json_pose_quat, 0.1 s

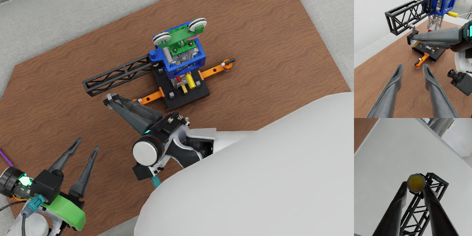R 313 68 155, 86 51 -7, -26 55 80, 21. L 269 141 182, 59 -76 -25, -79 -61 -2, 26. Camera 151 45 817, 15 -8 -99, -45 -89 0
{"right": {"position": [0.313, 0.068, 0.155], "rotation": [0.509, 0.141, 0.716, 0.456], "gripper": 0.021}, "left": {"position": [0.269, 0.141, 0.182], "rotation": [0.261, 0.707, -0.357, 0.552], "gripper": 0.026}}

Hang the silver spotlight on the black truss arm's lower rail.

{"right": {"position": [0.314, 0.068, 0.156], "rotation": [0.512, 0.135, 0.716, 0.456], "gripper": 0.000}, "left": {"position": [0.270, 0.141, 0.183], "rotation": [0.265, 0.712, -0.349, 0.548]}}
